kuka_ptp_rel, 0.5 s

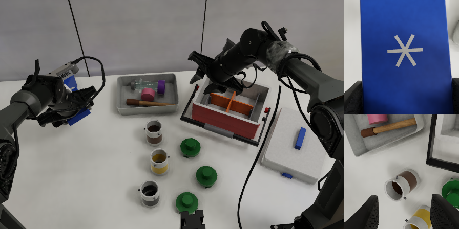R joints 18 101 -81 26 52 30, 387 -107 217, 26 47 -84, -35 -77 -53, 41. L joints -11 94 -61 2 38 -40, 377 237 152, 38 -8 -92, 40 -89 24, 66. Camera -211 34 919, 58 -6 -81, -10 -99 0

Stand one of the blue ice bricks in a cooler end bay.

R: PTP_REL {A1 0.11, A2 0.09, A3 -0.41, A4 -0.61, A5 0.25, A6 0.48}
R: GRIP(40.9)
L: PTP_REL {A1 -4.57, A2 1.81, A3 -0.45, A4 -18.09, A5 -1.62, A6 12.41}
L: GRIP(25.8)
